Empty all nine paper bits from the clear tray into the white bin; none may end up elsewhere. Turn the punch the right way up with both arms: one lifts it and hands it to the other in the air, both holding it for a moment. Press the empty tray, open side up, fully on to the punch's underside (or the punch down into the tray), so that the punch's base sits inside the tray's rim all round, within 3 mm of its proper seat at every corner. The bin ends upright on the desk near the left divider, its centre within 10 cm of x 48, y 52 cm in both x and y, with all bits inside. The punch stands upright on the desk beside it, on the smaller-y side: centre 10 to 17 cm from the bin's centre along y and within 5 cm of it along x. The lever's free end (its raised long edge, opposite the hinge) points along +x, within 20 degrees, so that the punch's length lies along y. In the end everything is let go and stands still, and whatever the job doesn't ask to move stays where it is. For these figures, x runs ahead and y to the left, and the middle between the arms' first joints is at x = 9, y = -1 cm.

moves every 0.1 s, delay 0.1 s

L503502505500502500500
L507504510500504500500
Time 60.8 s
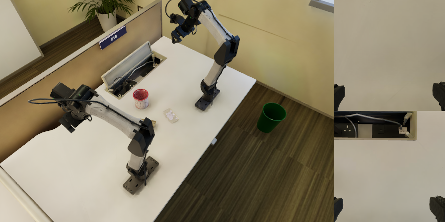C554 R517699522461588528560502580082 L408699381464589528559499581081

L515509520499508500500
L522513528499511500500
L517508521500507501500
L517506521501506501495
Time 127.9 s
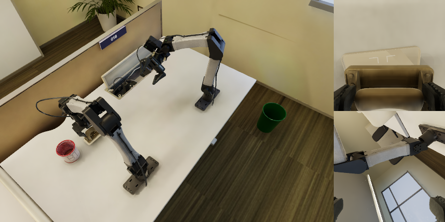C554 R478708450464518409564576490081 L398762405508600506567490573061

L494509501499493501490
L495509501499494501490
L497511499498495500490
L499512498497497499490
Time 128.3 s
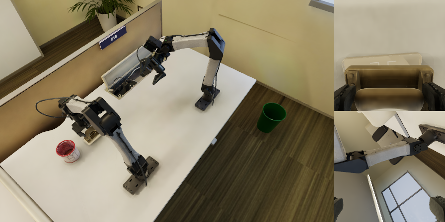C554 R478708450464518409564576490081 L397763406507600507564491576061

L500511497497498499490
L501512497497498498490
L501511497497498498490
L500510497497498499490
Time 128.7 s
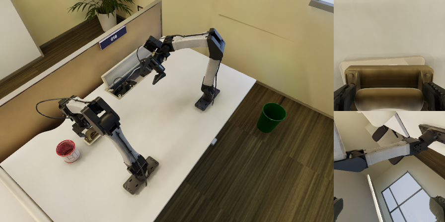C554 R478708450464518409564576490081 L397765406508600506563491577061

L501511497497499498490
L502513496497499498490
L502513496497499498490
L500500500500500500490
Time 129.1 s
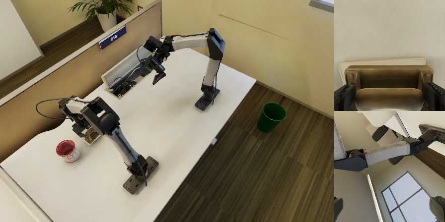C554 R478708450464518409564576490081 L397765406508600505563491577061

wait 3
L497501496497500502490
L493501493495500504490
L490501494495500506490
L488501496496500507490
L486501500499500507490
L485501504501500507490
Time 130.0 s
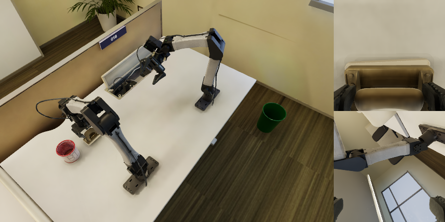C554 R478708450464518409564576490081 L395765405505600503563494577061

L483504505502500509490
L481506505502500511490
L486511502500500515490
L494515499498500518490
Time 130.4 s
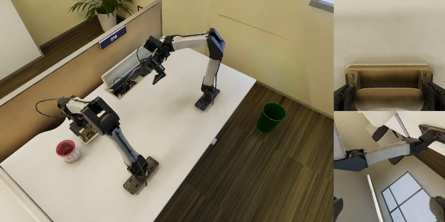C554 R478708450464518409564576490081 L391765408497600507563497577061

L505514495498501512490
L510515494497501505490
L511514491499500496490
L513513488500499490490
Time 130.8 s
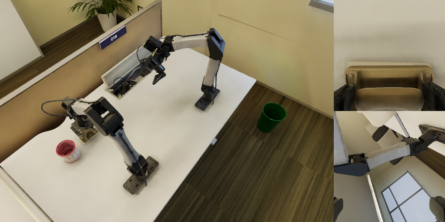C554 R478708450464518409564576490081 L391766408486599508565503576061

L513499488499499493490
L513484490498499496490
L513485490497500497490
L509485493
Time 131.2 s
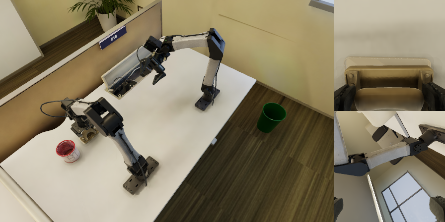C554 R478708450464518409564576490081 L393765406491599507564501577061

L503486498
L500487500501500503490
L498487501502500504490
L498487502502500504490
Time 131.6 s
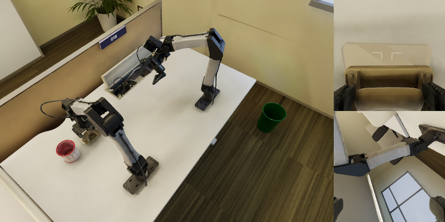C554 R478708450464518409564576490081 L395765405493600505564500577061

L498489501502500503490
L499495500
hold
L501502500
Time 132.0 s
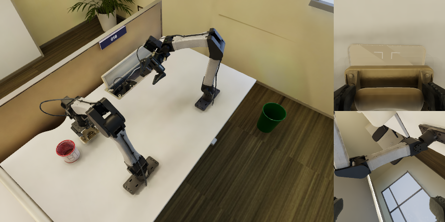C554 R478708450464518409564576490081 L394761405490599507564501577061

L501502500
L501502499
L500502499
L500502499
L501502500
L501502500
L501502500
hold
L501502499
L501502499
L501502499
L501502499
L501502499
L501502499
L501502499
L499501501499500497490
L497499503499501495490
L494499506499501492490
L491500508500502491490
L492501507500502490490
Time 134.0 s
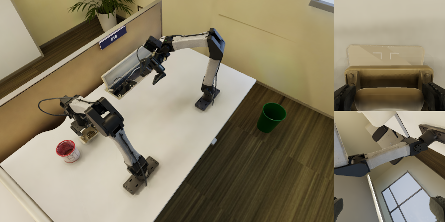C554 R478708450464518409564576490081 L393761406494600506564499577061

L494502504499502489490
L497502502499502489490
L499501501500502492490
L502501498500502494490
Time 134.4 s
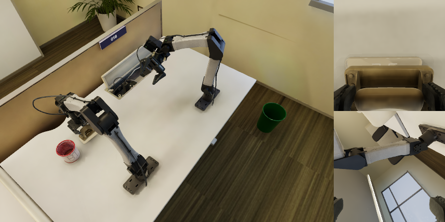C554 R478708450464518409564576490081 L390762409501600506564495576061

L503500497500502496490
L501500499500502497490
hold
hold
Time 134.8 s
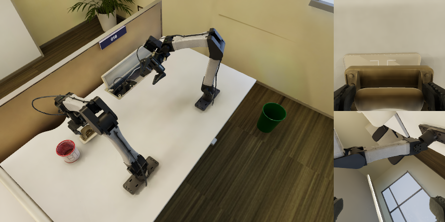C554 R478708450464518409564576490081 L391762408505600505565493576061

hold
hold
hold
hold
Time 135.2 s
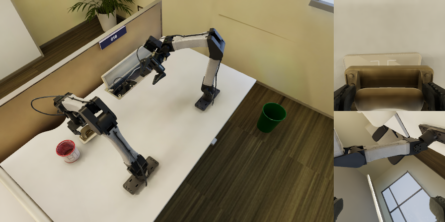C554 R478708450464518409564576490081 L391762408506600505566492575061

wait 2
L498503500
L497505500
L496507500
L495508500
L495506501
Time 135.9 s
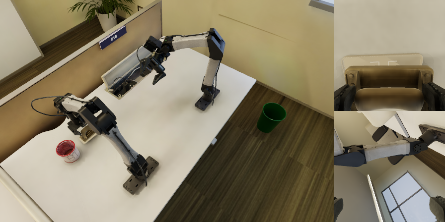C554 R478708450464518409564576490081 L391763408507600505566492575061

L496507501501500500490
L498508500500500499490
L498507500
L498507500
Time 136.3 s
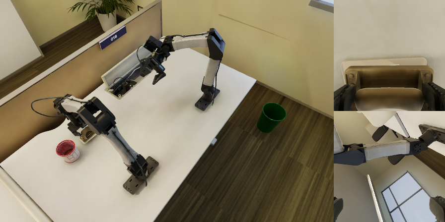C554 R478708450464518409564576490081 L390765408508600505566491575061

L499509499499500499490
L500509499
L500512499
L500500500500500500490
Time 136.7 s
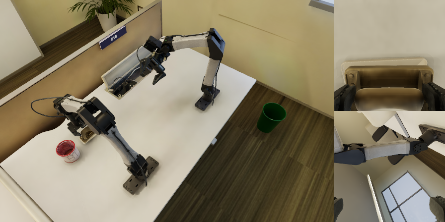C554 R478708450464518409564576490081 L390765408508600504566491575061

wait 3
L496501496498500502490
L493501493495500504490
L490501494496500506490
L487501496497500507490
L485501501499500508490
L484500504501500508490
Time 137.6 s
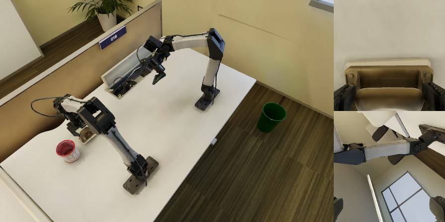C554 R478708450464518409564576490081 L389765407506600503566494575061

L482504505502500510490
L482507505502500511490
L487512502501500515490
L494515499500500518490
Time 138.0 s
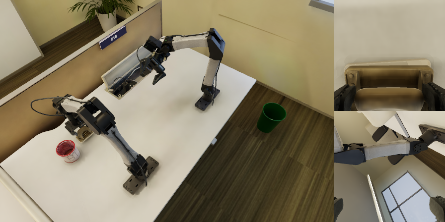C554 R478708450464518409564576490081 L385766409499600505566497575061

L503515497499501513490
L507516496498501507490
L508512494500500498490
L510511490501500491490
